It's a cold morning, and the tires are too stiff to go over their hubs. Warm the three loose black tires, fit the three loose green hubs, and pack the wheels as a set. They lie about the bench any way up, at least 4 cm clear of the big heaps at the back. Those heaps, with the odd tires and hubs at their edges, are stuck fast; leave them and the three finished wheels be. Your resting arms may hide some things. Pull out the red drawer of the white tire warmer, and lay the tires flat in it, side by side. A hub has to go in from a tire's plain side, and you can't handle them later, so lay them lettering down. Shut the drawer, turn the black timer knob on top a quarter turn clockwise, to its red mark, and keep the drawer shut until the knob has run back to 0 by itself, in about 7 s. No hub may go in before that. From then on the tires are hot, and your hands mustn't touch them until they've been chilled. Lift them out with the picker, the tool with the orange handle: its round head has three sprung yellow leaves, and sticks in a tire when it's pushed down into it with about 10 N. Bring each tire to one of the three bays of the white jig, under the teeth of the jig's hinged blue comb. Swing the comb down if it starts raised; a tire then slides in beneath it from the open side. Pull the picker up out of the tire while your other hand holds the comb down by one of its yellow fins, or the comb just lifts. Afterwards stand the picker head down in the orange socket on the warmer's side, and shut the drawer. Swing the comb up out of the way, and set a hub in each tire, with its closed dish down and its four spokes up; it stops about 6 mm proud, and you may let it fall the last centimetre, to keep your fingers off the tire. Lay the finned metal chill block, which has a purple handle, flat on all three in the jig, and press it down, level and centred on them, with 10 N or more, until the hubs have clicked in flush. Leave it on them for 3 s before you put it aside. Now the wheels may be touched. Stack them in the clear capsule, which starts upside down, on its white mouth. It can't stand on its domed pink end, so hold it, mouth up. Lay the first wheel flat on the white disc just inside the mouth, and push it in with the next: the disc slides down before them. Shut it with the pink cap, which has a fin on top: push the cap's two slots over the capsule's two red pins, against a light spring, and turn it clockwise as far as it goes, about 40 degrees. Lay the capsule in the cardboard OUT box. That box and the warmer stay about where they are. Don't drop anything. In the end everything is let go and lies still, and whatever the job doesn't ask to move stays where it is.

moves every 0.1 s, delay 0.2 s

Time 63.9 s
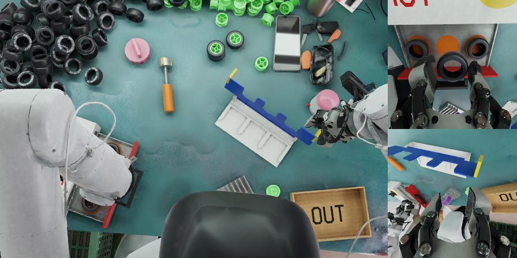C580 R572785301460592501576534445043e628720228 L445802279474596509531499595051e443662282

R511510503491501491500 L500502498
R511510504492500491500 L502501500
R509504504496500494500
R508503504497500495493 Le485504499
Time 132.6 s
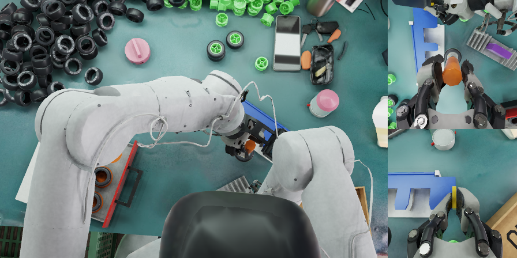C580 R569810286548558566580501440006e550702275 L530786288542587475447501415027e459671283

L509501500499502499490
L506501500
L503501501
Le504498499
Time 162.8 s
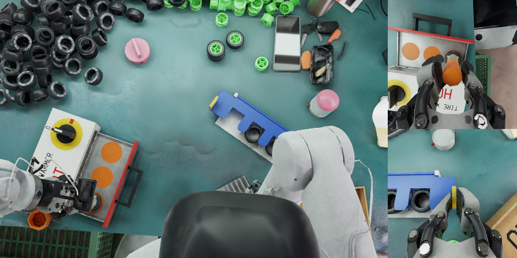C580 R569810286548558566580501440007e550702275 L433789255555584494487501401027e383660240

L500504500
L500505500
L500505500
L499506500
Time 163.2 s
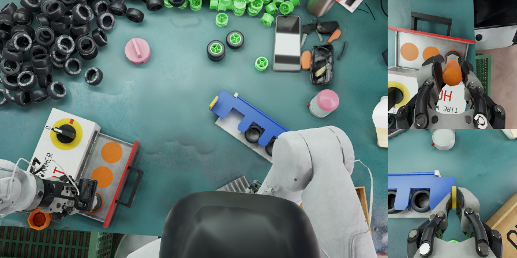C580 R569810286548558566580501440007e550702275 L434791255555583494487501401027e382662240

L499505500
L499505500
L499505500
L499506500
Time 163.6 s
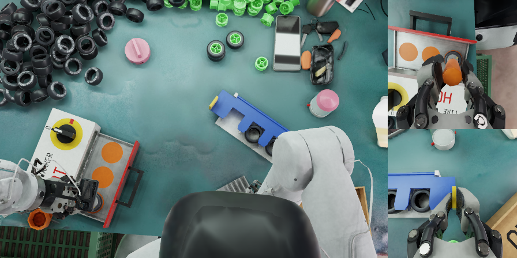C580 R569810286548558566580501440007e550702275 L434793255555583494487501401027e381665240

L500500500
L500500500500500500490
hold
hold
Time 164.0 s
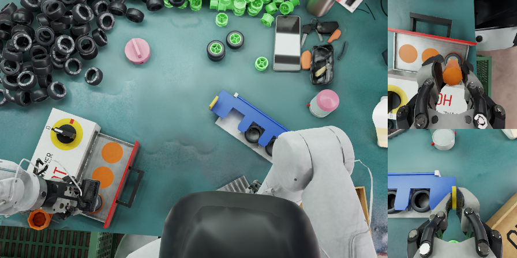C580 R569810286548558566580501440007e550702275 L435793255556583494487501401027e381666239

hold
hold
L498490500
L497478500
L498461503
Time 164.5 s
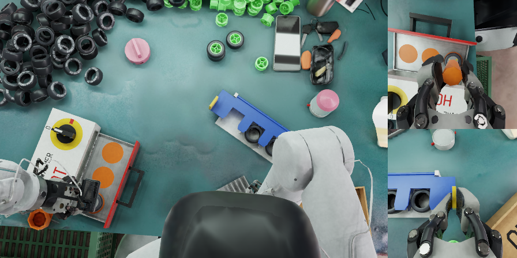C580 R569810286548558566580501440007e550702275 L435793254556583493487501401027e382664239

L499452504
L512467510501502501490
L526486515501503501490
L533495516501504500490e493513503
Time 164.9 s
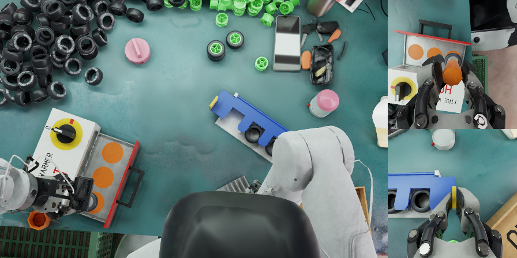C580 R569810286548558566580501440007e550702275 L435779255556583493487501401027e387651239

L535497514500504499490e492519506
L536498516500503499490
L535499516500503499490
L534500515500504500490
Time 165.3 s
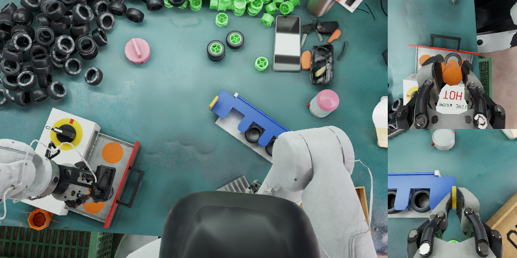C580 R569810286548558566580501440007e550702275 L447777262554584491483501401027e387654242

L533501515500504500490
L533501515500504500490e516508530
L532503515500504501490
L533503516500504500490
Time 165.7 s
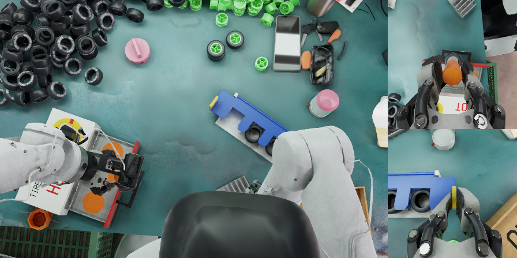C580 R569810286548558566580501440007e550702275 L458776267555583490480501402027e390657250

L533504517500504500490
L532505518500504500490
L532506518501504501490
L531506518501503501490
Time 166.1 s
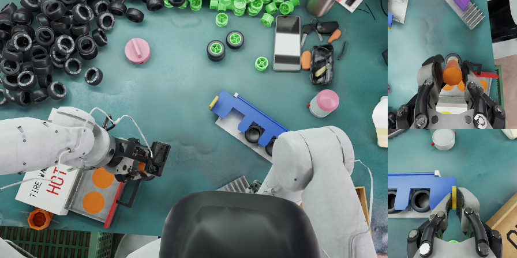C580 R569810286548558566580501440007e550702275 L473778275554583487475501403027e400660264

L532506518500503500490
L532506519500504500490e525513520
L532506518500504500490
L532506518500503500490
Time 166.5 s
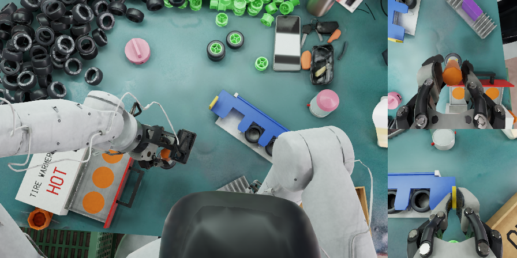C580 R569810286548558566580501440007e550702275 L483780281553584486471501404027e411662272

L532506518500503500490
L531506518500503500490
L532506519500503500490
L532506519500503500490
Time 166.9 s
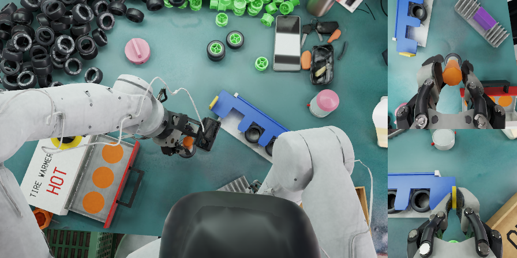C580 R569810286548558566580501440007e550702275 L497782290552584483466501406027e423667279

L530505517501503500490
L520504511
L517503508500502500490
L516503508
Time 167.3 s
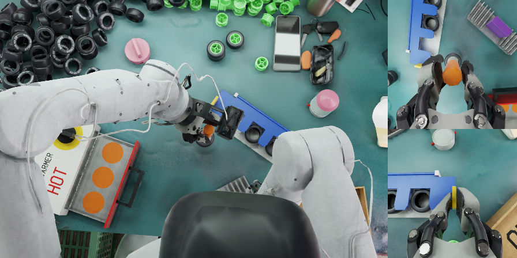C580 R569810286548558566580501440007e550702275 L508785297551584482463502407027e434672283

L517502508e522502503
L513502506500501500490e521500502
L509502506
L507500506500501500490
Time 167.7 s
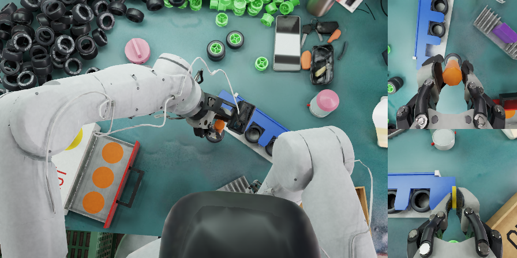C580 R569810286548558566580501440007e550702275 L514786299550584480462501408027e440674285

L507501504
L508501503
L508501502500501500490e516498500
L508500502e517497499
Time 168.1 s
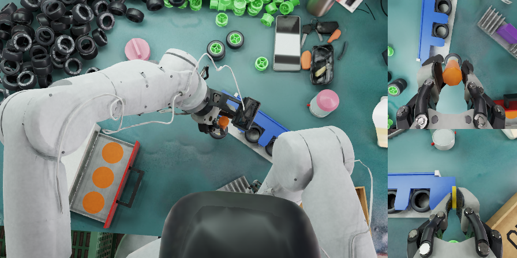C580 R569810286548558566580501440007e550702275 L516786302550584480461502408027e444675285

L504500503
L501499503
hold
hold
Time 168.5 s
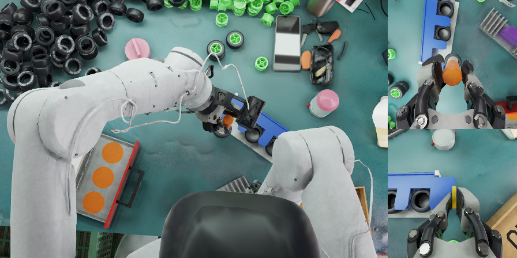C580 R569810286548558566580501440007e550702275 L519787302550584480460502408027e448675285

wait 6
L502510499499501497490
L503521498498501494490
L501524497497500496490
L499520498
L502510504e516504499
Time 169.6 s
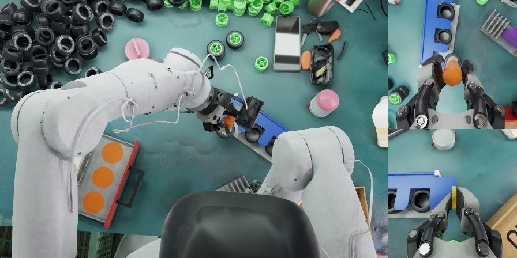C580 R569810286548558566580501440007e550702275 L520790303553582478459503409027e448678285

L505505506e520501499
L506502512
L506501513
L507502510
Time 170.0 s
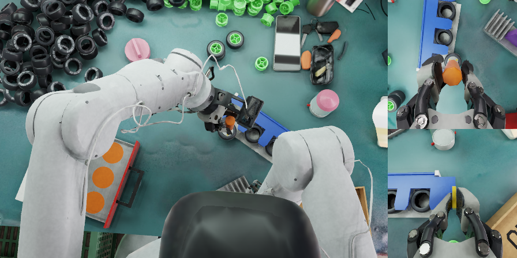C580 R569810286548558566580501440007e550702275 L521794304554581477459501409027e453682285

L507502508
L506502507e516502498
L504501504e515499498
L500502504
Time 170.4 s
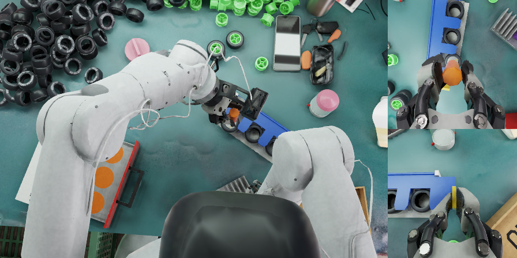C580 R569810286548558566580501440007e550702275 L524794308554581477459501409027e457685285

L501501507
L504501506
L504502504
L503502503
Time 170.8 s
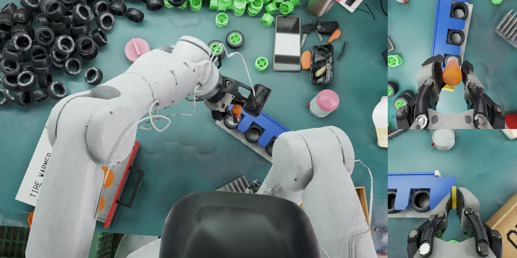C580 R569810286548558566580501440007e550702275 L525794310554581477459502409027e460685284

L501502501e507501498
L500502499e506499499
L498502500
hold
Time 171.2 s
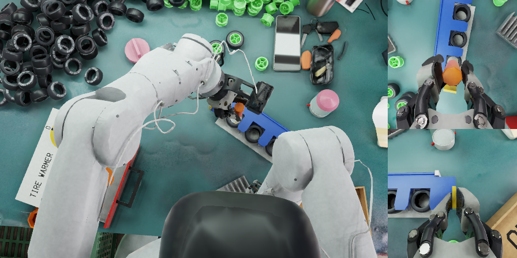C580 R569810286548558566580501440007e550702275 L527794311555581477460501409027e462686284

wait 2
L500498501
L500497500
L500493500
L500491499
L500486500
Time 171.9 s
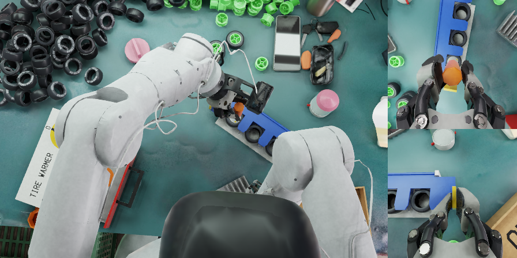C580 R569810286548558566580501440007e550702275 L526794311554581477459501409027e463685283

L501482501
L502477501
L502475501
L500485501
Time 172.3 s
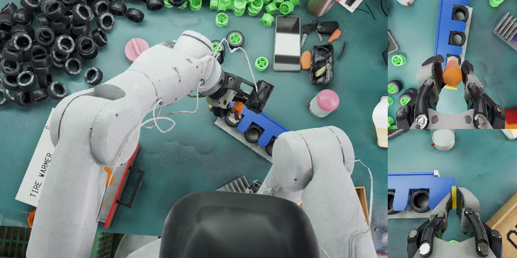C580 R569810286548558566580501440007e550702275 L526789311554581477459501409027e462681283

L499495500
hold
hold
hold
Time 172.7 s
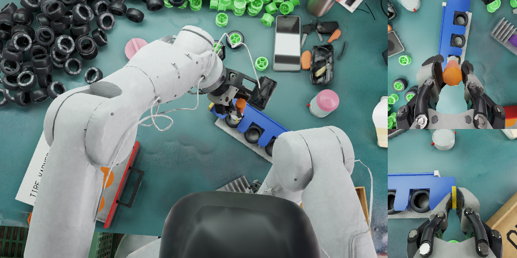C580 R569810286548558566580501440007e550702275 L526784311554581477459501409027e461676283

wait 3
L492490496
L483480491
L470471485501499501490
L462468479
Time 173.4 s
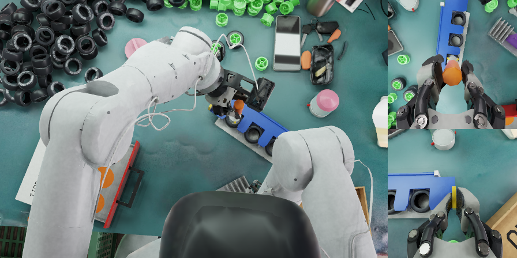C580 R569810286548558566580501440007e550702275 L525783310554581477459501409027e461675283

L460478478
L464490481
L466497480499499500490
L478498487
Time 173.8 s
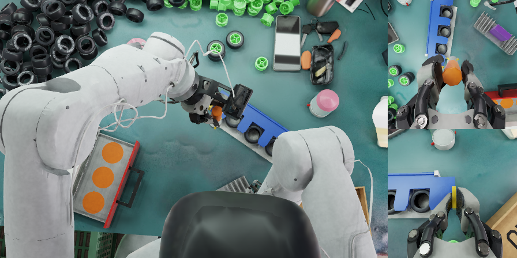C580 R569810286548558566580501440007e550702275 L510772303554582478460502408027e449658280

L478499487
L473499485
L465500482499499501490e468492492
L477500488e476496494
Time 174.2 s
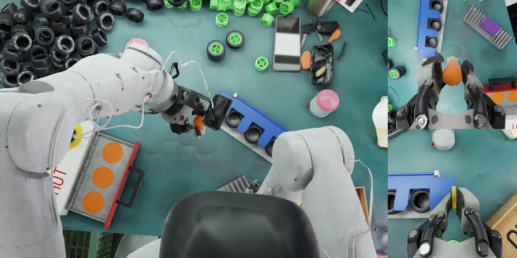C580 R569810286548558566580501440007e550702275 L500771298554581479461502408027e441654278

L479500488
L473500484500499500490
L465500481
L477500487
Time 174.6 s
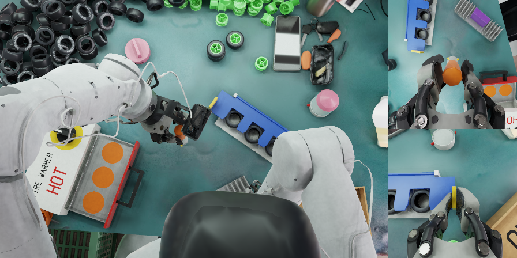C580 R569810286548558566580501440007e550702275 L490771292554582479462501408027e432651275

L478500488
L473500485
L466500481500499500490e469497484
L478500487e476499488
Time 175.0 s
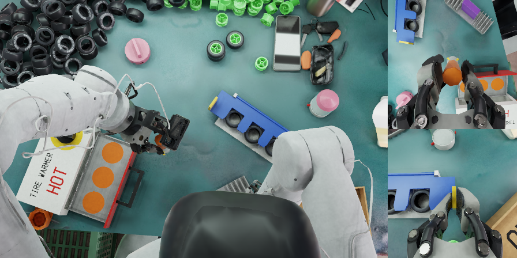C580 R569810286548558566580501440007e550702275 L479771287554582479462501407027e424649272

L479500488
L473500485500499500490
L466500481
L478500487
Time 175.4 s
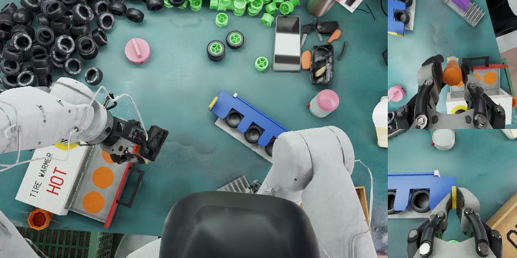C580 R569810286548558566580501440007e550702275 L468771281554582480463502407027e415648267

L478500488
L472500485500499500490
L466500482e473500476
L478499488e480501482
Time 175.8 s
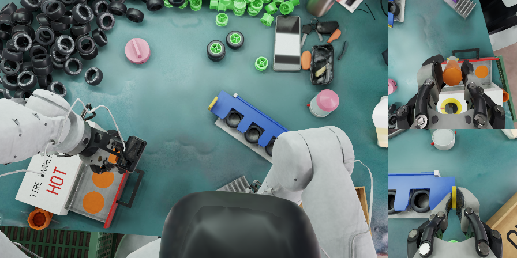C580 R569810286548558566580501440007e550702275 L460771277554582480463502407027e409647262

L479499488
L473500484500499501490
L467501481
L479500487
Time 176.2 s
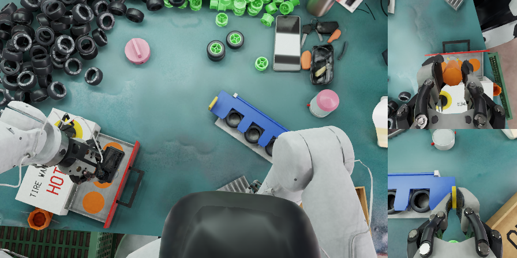C580 R569810286548558566580501440007e550702275 L447771271554582481464502407027e401646254

L478500488e488500483
L472499484e487500480
L467500482499498500490
L478500489
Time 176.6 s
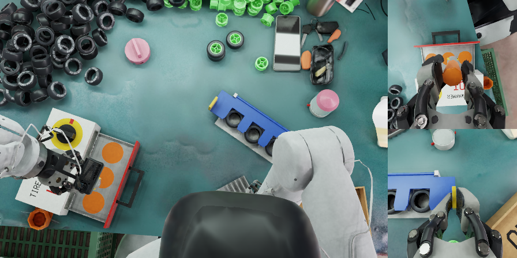C580 R569810286548558566580501440007e550702275 L437771265554582481465502406027e397645248

L477501489
L471500485
L465501482500498501490
L476500488
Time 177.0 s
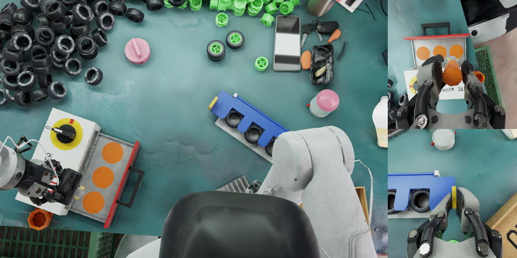C580 R569810286548558566580501440007e550702275 L427771259554582481466502406027e394644243

L476500488
L471500485
L464501482
L476500488e496501492
